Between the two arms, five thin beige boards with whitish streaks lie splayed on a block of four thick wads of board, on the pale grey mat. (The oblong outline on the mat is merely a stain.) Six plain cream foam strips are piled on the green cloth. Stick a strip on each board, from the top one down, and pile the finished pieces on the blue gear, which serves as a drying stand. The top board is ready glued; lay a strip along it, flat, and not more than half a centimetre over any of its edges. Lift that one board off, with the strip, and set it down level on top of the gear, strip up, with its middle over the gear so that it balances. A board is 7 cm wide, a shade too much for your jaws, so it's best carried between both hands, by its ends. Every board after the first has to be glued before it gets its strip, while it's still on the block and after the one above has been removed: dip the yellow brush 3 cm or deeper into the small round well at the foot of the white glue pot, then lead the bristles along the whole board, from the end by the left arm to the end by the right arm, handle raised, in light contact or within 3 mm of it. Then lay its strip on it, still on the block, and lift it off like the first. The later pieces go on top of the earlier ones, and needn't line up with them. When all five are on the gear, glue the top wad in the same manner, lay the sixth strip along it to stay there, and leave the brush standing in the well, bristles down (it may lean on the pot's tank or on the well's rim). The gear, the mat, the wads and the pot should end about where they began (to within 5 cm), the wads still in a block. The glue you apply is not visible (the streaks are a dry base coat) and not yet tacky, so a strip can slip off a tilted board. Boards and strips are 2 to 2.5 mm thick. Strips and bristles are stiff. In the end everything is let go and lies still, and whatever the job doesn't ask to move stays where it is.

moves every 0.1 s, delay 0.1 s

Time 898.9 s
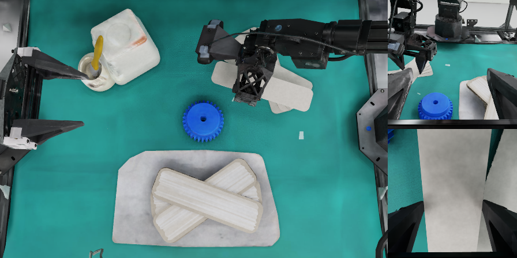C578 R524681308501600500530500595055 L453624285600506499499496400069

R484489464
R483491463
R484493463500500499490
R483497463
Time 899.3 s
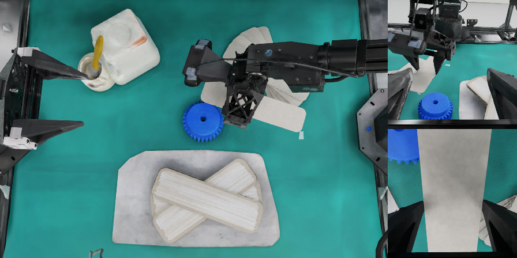C578 R518676295499600500530500595055 L453624285600506499499496400069

R484500464
R484502464500500498490
R483504463
R483505463
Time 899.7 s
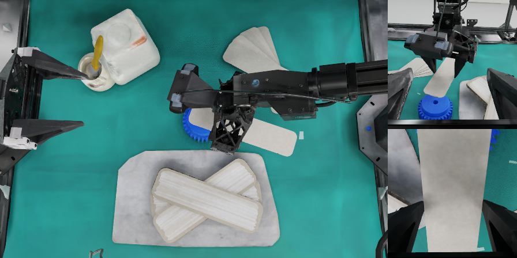C578 R512674284499600500531500595055 L453624285600506499499496400069

R484506463
R483507464500500498490
R483508464
R483509464
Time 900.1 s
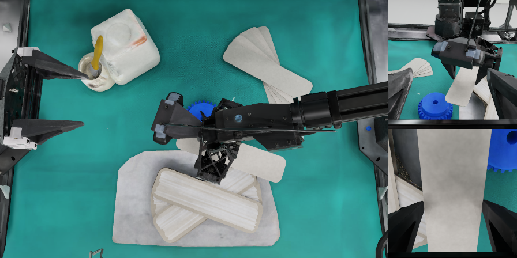C578 R505675270500600500531500595055 L453624285600506499499496400069

R483511463
R484512463500500498490
R485512467
R490510477
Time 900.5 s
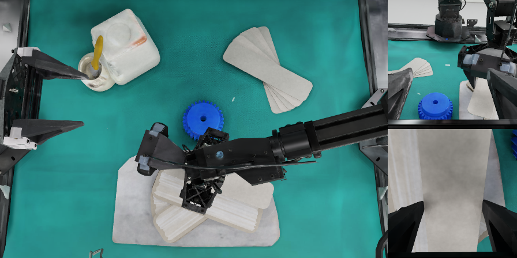C578 R499677257500600500531500595055 L453624285600506499499496400069

R492512483
R493514486
R493514486
R495513487
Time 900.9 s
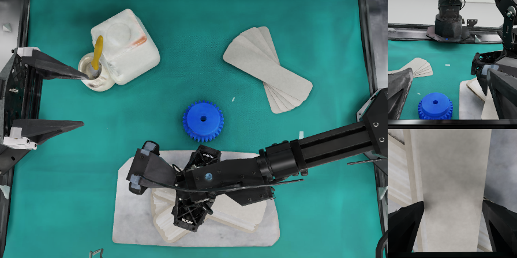C578 R496679251500600500531500595055 L453624285600506499499496400069

R497514492
R499514497
R500514500
R500514500
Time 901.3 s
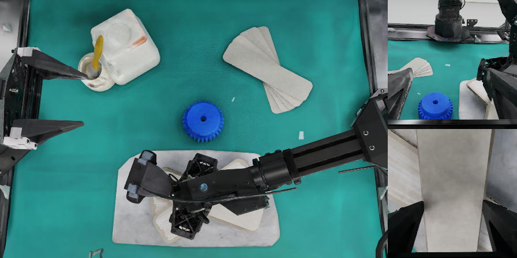C578 R495682249500600500531500595055 L453624285600506499499496400069

R500512501
R501513501
R502514501
R503512501
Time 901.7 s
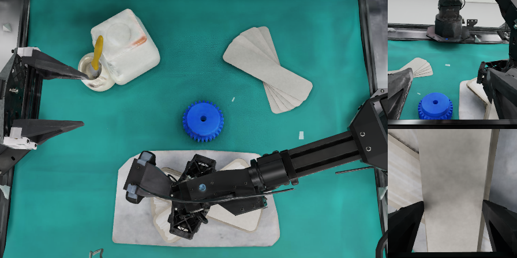C578 R495683249499600499531501595055 L453624285600506499499496400069

R504511502
R504510502
R504510502
R505510502501501497490
R504509502
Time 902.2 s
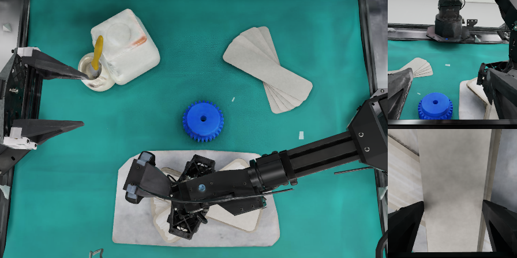C578 R494684249499600499531501595055 L453624285600506499499496400069

R504507502
R503505501
R502503501
hold
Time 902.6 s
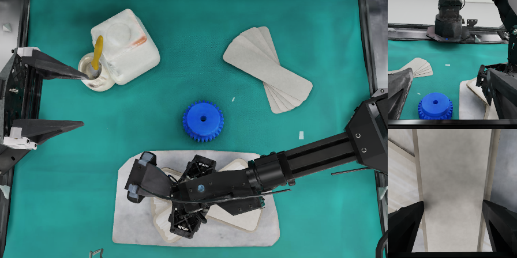C578 R495686249501600500532500595055 L453624285600506499499496400069

hold
hold
L500500500500500500460
R500501501 L500500500500500500460
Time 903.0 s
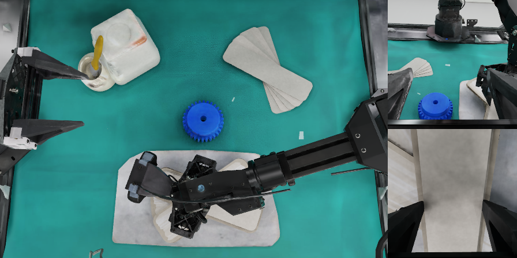C578 R496686249501600500532500595055 L453624285600506499499496400056

R500502501 L503504498500501503469
R500503501 L506508496501501506488
R500503501 L513515491501503511500
R499502501 L518520487501505516500
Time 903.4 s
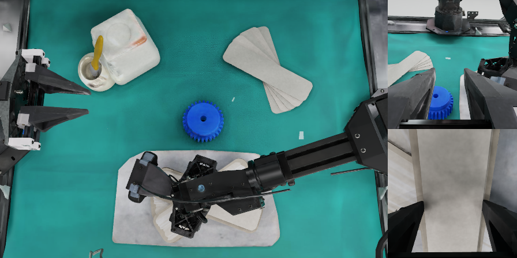C578 R496687249502600500532499595055 L455628285599514498499496400025

R499501501500500501514 L520525483502507519500
R499501501500500501512 L520528481503507521500
R499500501500500500508 L517529481503507521500
L515529481503507520500
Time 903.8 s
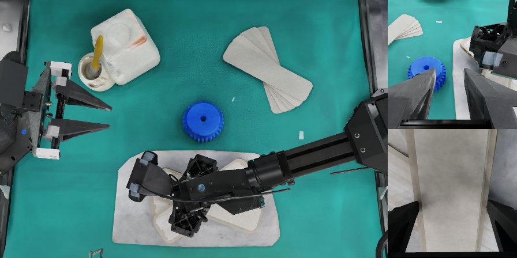C578 R496687250501600500532499595065 L462640280591540492493498400025

L513529481503507520500
L511529481504507520500
R500490499 L509530481504507520500
R501480499 L506531481504507520500
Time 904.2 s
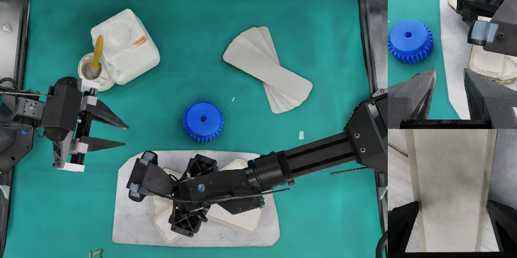C578 R496687250502600500532499595065 L465654274576564488485499401025

R514480494500500502500 L504530482504507520500
R524479488500500505500 L502530482505507520500
R533480482500500507460 L501525485504506517500
R537483481501500507460 L500519486504506514500
